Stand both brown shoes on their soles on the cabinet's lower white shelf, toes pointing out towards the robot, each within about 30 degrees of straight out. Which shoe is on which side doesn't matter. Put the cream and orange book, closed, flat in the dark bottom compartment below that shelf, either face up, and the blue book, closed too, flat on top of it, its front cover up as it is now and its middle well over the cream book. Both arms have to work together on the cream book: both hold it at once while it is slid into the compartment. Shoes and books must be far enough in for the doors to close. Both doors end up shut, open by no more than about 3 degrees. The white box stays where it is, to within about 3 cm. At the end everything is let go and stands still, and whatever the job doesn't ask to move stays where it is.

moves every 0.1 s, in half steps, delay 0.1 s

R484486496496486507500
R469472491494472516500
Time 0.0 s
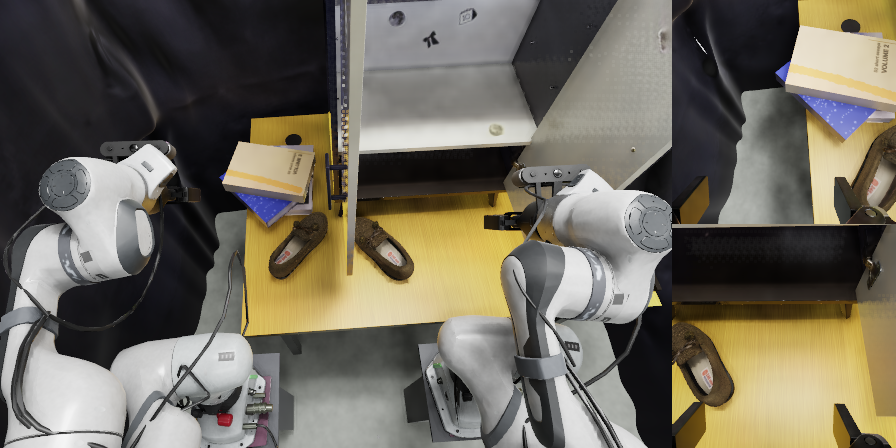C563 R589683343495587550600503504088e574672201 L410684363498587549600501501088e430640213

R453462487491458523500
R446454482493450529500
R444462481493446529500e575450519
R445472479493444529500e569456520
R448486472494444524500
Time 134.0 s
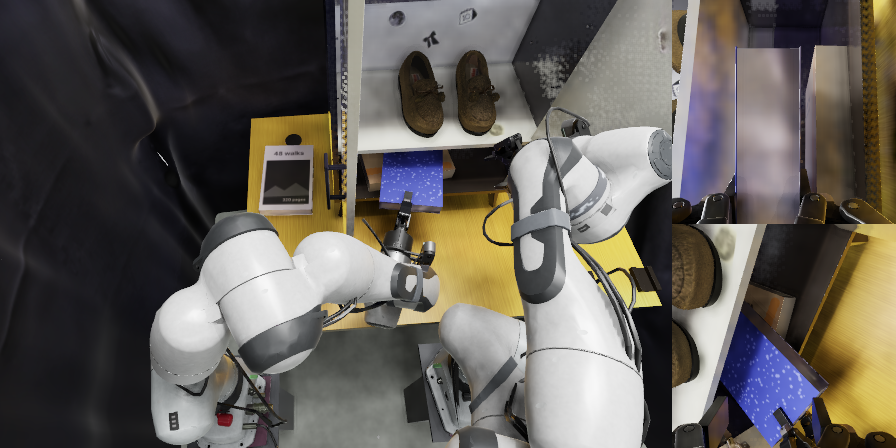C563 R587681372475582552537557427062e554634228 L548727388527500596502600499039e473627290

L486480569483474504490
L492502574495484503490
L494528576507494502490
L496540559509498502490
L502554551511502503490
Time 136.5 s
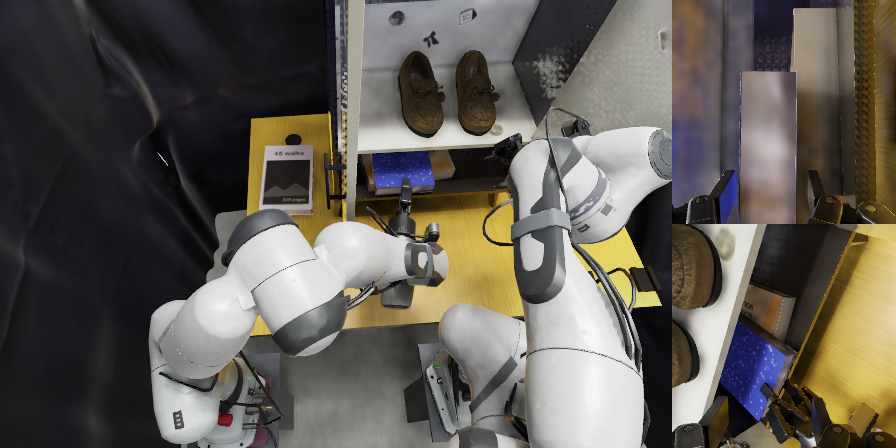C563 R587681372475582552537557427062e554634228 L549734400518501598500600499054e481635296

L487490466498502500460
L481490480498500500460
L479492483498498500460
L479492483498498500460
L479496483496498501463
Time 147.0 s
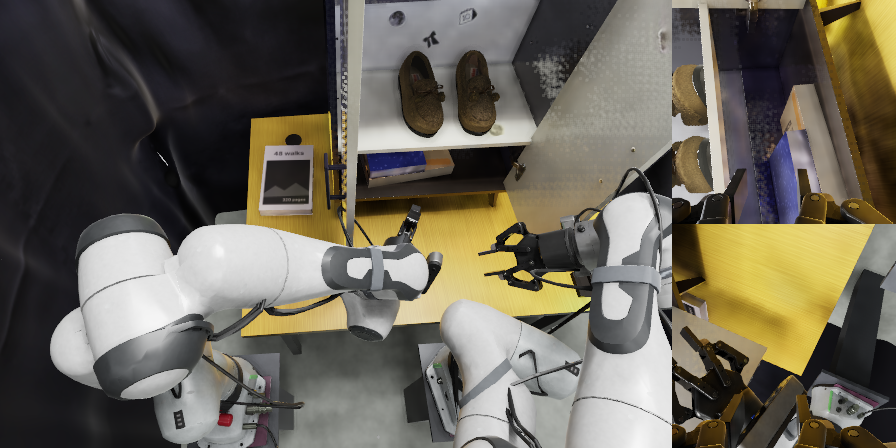C563 R577697323428568512518535408040e554639223 L547711364541529587481596477039e439612282

R524520447484502529494 L474450420496528509493
R529524443483504533500e520434565 L472448412495532512495
R523516453488502528500e516442558 L475456434498524509500
R534520461489504530493 L469454434498526509493e398506462
R545522466488504534493 L464456431496530509493
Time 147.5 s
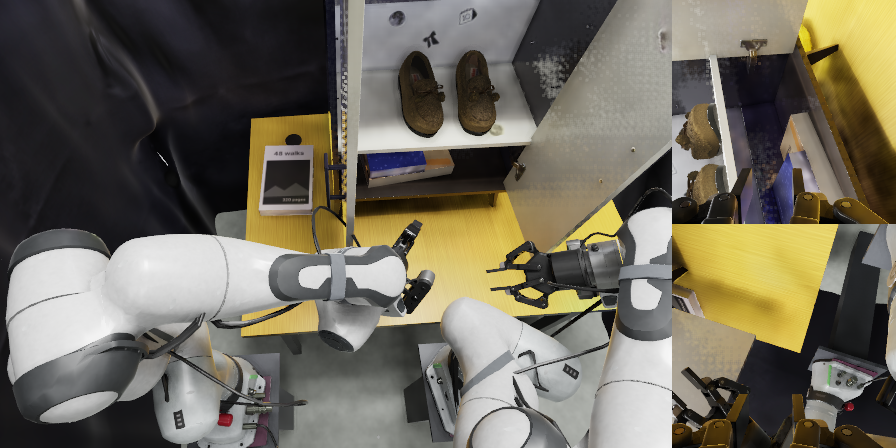C563 R581702316419558510509529405034e558632229 L545704350553534577473593477032e422611276

R551522467488506534495 L464458429496530509493
R570526474491508531490 L456454431496532509493
R586530483495510528490 L452454432496532509493
R598536490498512523490 L449458434496532509493
R583530496498508517500 L455466453500524506500
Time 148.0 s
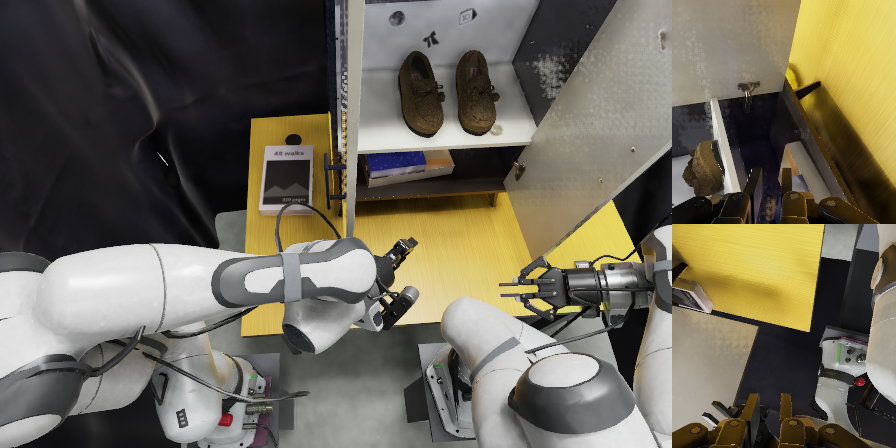C563 R589708312411544514497525403018e568622240 L540699337565542563462590479017e406613271

R587532501502506508491 L451468459500524506492
R591530508509506502491 L444472458498528507492
R599530517514508499493 L436472456496530507493
R582520517512508499500 L447474468497524505500
R584520524516506496494 L436472473499522504492
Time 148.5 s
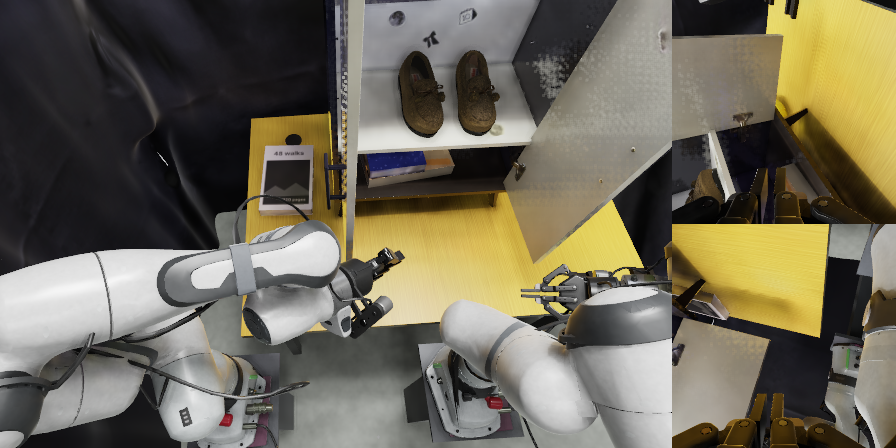C563 R603715313411541520491528404008e583615255 L531695329573547549455587483009e394618265

R588520530521504493494 L426476475499524504492e442538457
R596522538524502490495 L412478477500528506492
R581516529520502491500 L428478485500520502500
R582516533522500490500 L425480498502516500500
R583516537526500487500 L421486507502512500500
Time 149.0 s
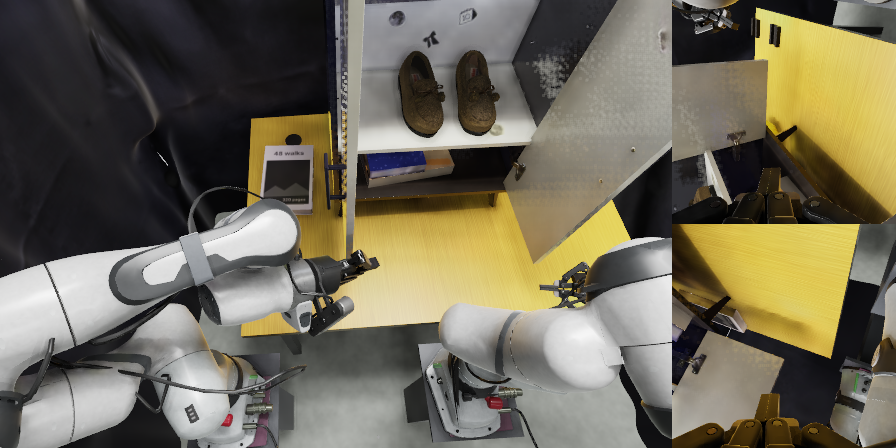C563 R616719318413543526491538408002e592613269 L518692325577552537449585488001e385623258

R591516543529500485498 L411492514502512500498
R577514535524500488498 L429490513502510500498
R573512537523500486498 L434492527501504498498
R570510542527500485498 L437496538503500497498
R574506550531502484498 L433502552503496497498
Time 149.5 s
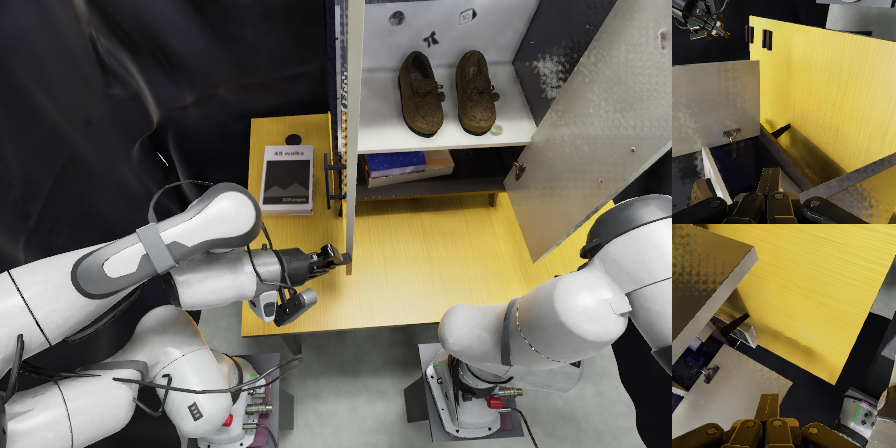C563 R628722324417546533494551414002e598613284 L504692328578552534448585490001e378629254

R562502540526500487498 L447502542
R558502543526500487498 L455500550503492495498
R555500548527500485498 L460500562502490493498
R558496558531500484498 L457502577502486493498
R548496546526500487498 L467500568503488495498e494500516
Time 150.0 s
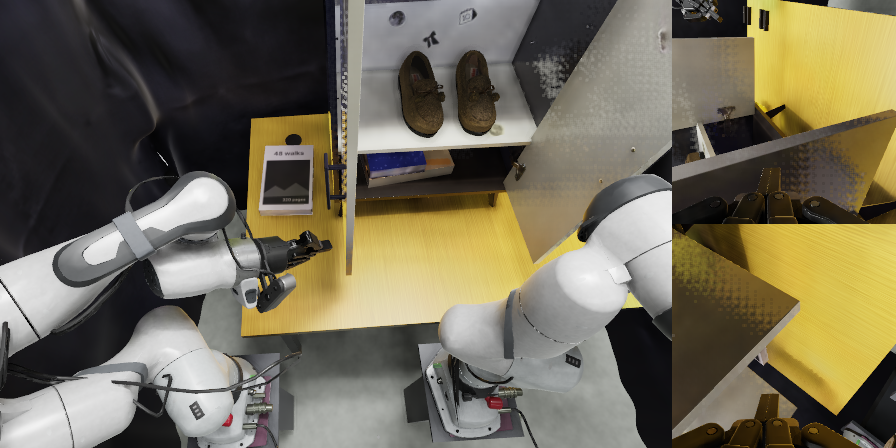C563 R638724333422548540499564423002e602615293 L493694338577551538450585488001e375632254

R545496549527500485498 L478494578503486495498e503488528
R544498553529500485498 L487490590501484498498
R545498563533500482498 L487494606500480498498
R537496550527500485499 L492498591498486500498
R533498551527498483498 L507494593497488503498
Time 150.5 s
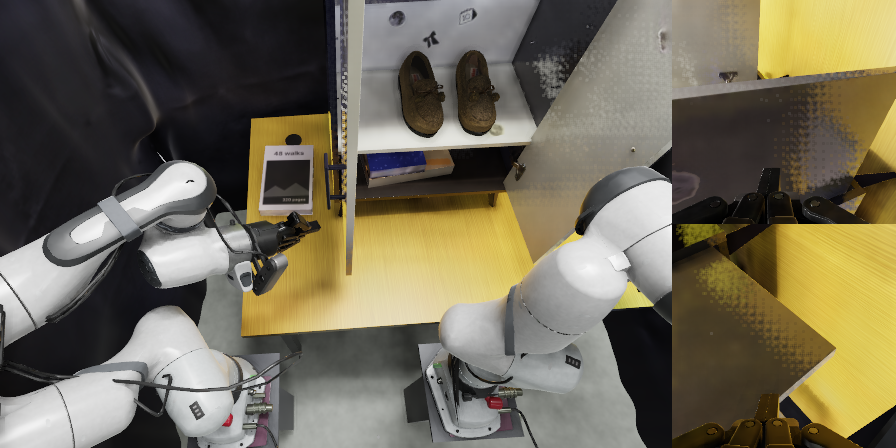C563 R643724342426548547506575434002e604617297 L488694350575548546454587484001e374632257

R532498556531498482498 L522490596497488503498
R533498566534498479498 L529486608497488503498
R530498552527498485498 L529490590497490503498
R526500564531498482498 L525494566497494503498
R525504576535498477498 L518496541
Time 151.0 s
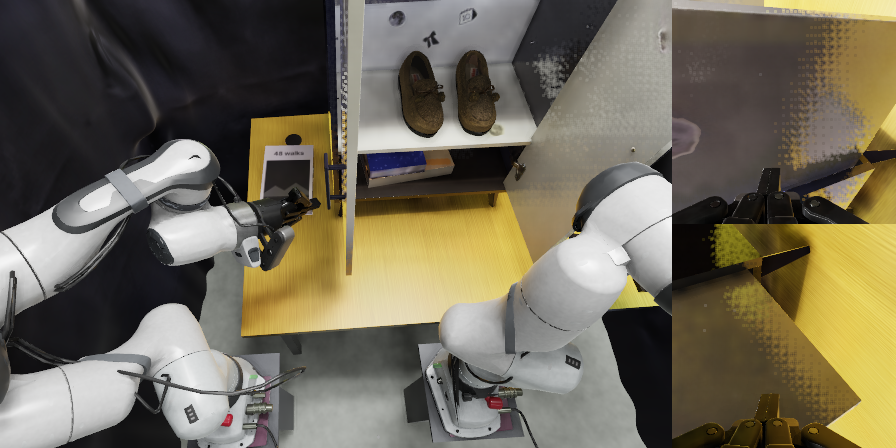C563 R646724352429547553514583446002e604617300 L488693364571549551456587479001e376628265

R521504569532498480498 L513496528
R506508573532496480498 L510494522
R493512578534494479498 L511492520
R485514580536492479498 L511492520
R463510557527494485498 L533494517
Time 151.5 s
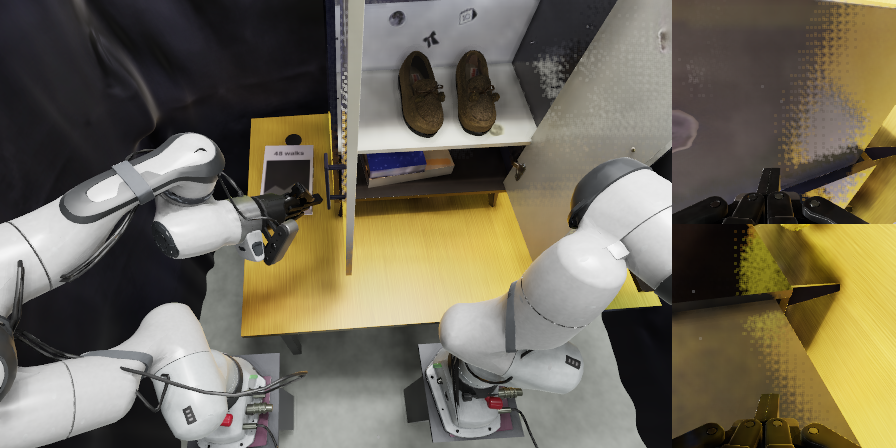C563 R647726365433545559526589462002e604618303 L489693366570549551455587478001e378626269

R446506530518498491498 L555498513
R443498512511502495498 L564502507
R445486503512504497499 L563504503
R447476501512506497498 L554504503
R446472499512506499498 L550502502499496502498
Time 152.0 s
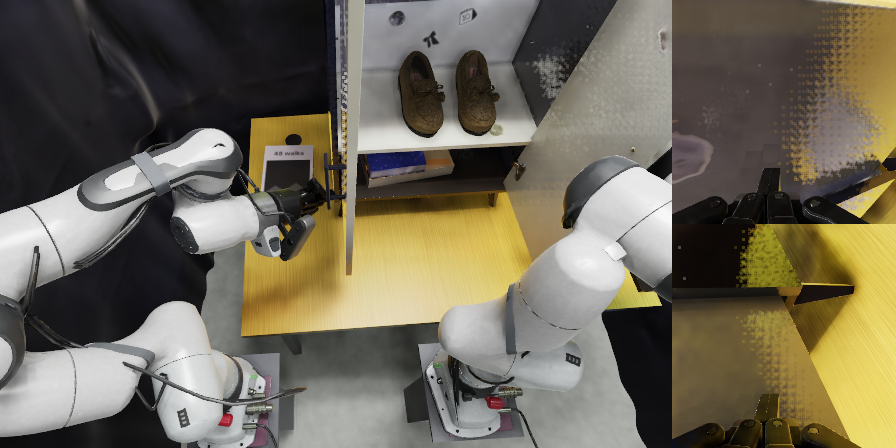C563 R638731370433545559530589467002e602618303 L498692368570549551455587478001e380624275

R444472498512504499498 L548500502498492500498
R440474498513504501498 L548498501496488501498
R426476500513504501499 L563498503496484501498
R408476502513504503499 L575498504496480501498e555470515
R394476512516504504499 L585500512496478499498e567468522
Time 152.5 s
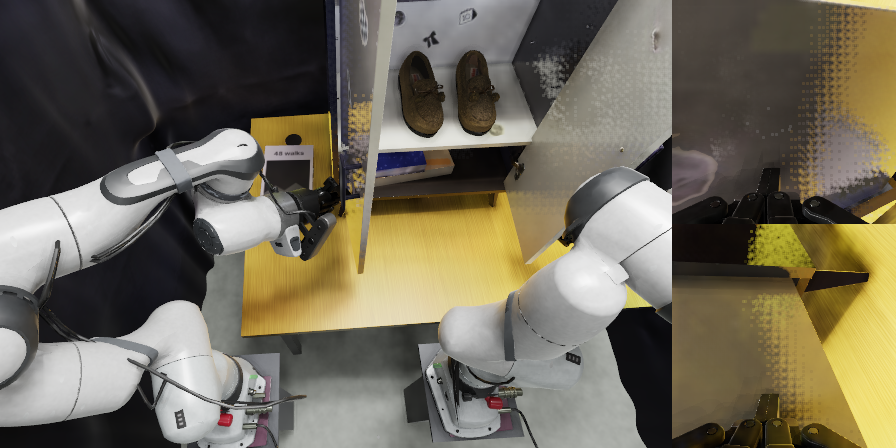C563 R630730369434543561529590468002e599615295 L507692369567550554456586474001e386621278

R385476518516504506498 L593500518496478499498
R403476518514502507499 L574500515498484500498
R405476526514502507499 L574500525496482501498
R408476535516504504499 L575500535496480499498
R420478536514504505499 L563500536496482499498e578476524
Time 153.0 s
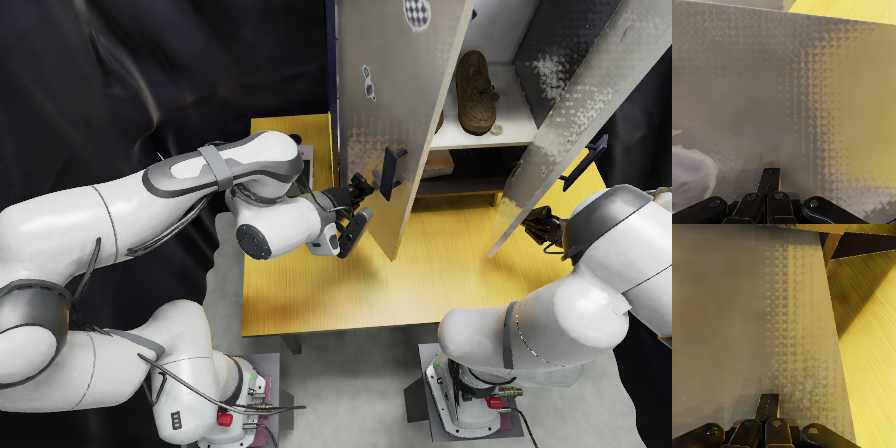C563 R614730372433538563525592471002e595612287 L520692372560552561460585467001e397616282

R419478547516504504498 L567500545498480499498
R419478555516504504499 L567500555498478499498
R432480550513504503499 L557500554498480499498
R434480560513504503499 L555500563498478499498
R436480567513504503499 L551500574498476499498
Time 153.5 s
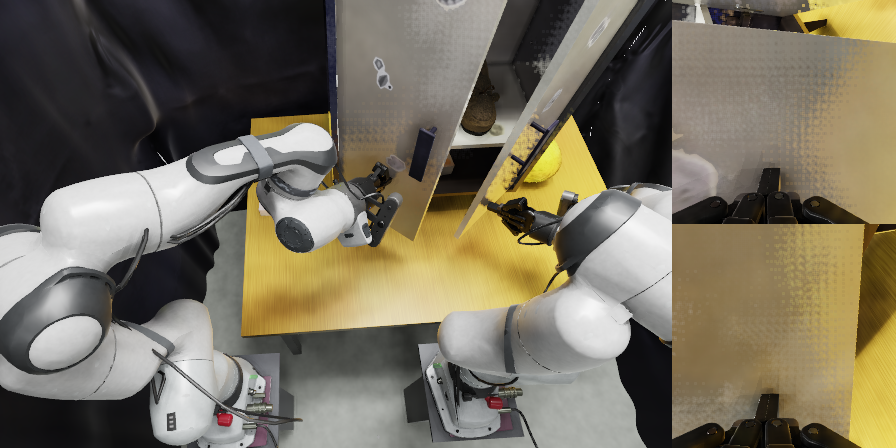C563 R601729380433533566521594474002e592612287 L531692379553553566465585460001e410613286

R450480558513504503499 L539500565498480500498
R458484562513502503499 L535500567500480500498
R465488566511504501499 L530500571500480500498
R476492568511504501499 L522500573500480500498
R482494568511502501499 L516500572500480500498
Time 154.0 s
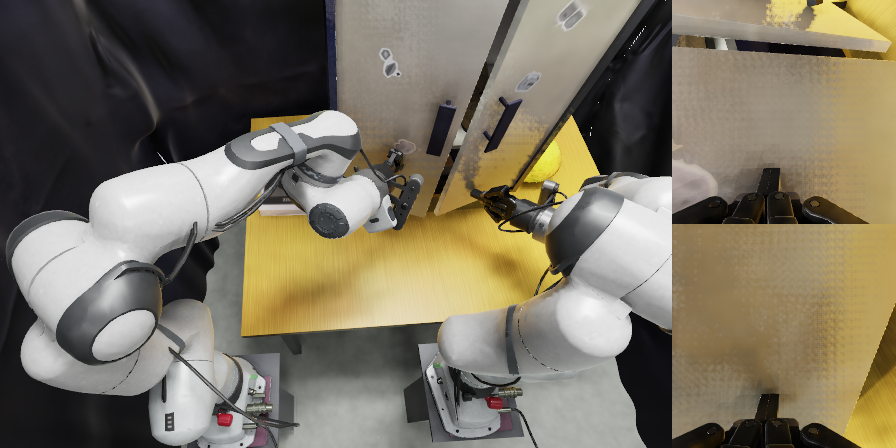C563 R592727390433528568518596478002e591612290 L538693389545554571470584455001e424612288

R489496565508502500499 L510500565500484500498
R497496561508502500499 L502500559500486500498
R500494551508502500499 L496500550500488502498
R502492543508502500499 L492500541500490502498
R505490536508500500499 L488500536500494502498
